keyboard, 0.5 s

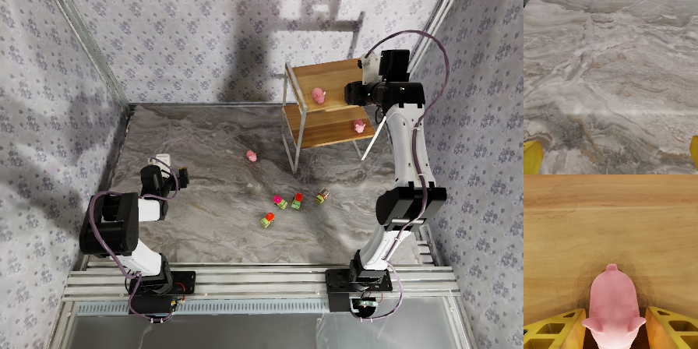R 283 613 649, -16 65 74, 98 0 21, 39. L -335 889 542, -6 48 87, 100 1 6, 93. Camera 959, 0 86 51, 100 0 0

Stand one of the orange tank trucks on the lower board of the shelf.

R> d6 r31 s48
